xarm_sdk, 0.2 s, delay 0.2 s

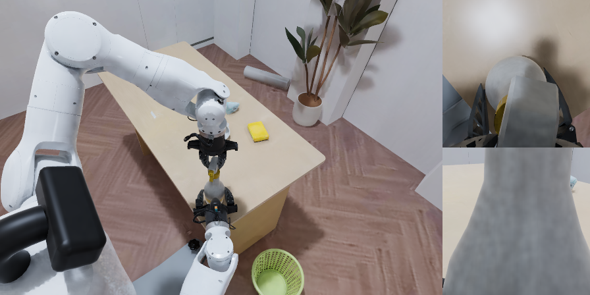R 399 205 64, 43 89 -18, 90 -44 0, 76. L 402 208 220, 0 -1 -100, 83 -55 1, 29. Camera 143 -251 922, 34 55 -76, 85 -53 0
right.set_servo_cartesian([398.7, 205.1, 64.1, -178.6, -79.6, 62.7])
right.set_gripper_position(761)
left.set_servo_cartesian([402.3, 207.7, 220.4, 179.6, 0.2, 56.5])
left.set_gripper_position(292)

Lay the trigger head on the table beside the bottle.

right.set_servo_cartesian([398.3, 205.3, 64.3, -178.5, -79.6, 62.7])
right.set_gripper_position(352)
left.set_servo_cartesian([401.5, 210.4, 220.7, 180.0, 0.1, 101.8])
left.set_gripper_position(0)
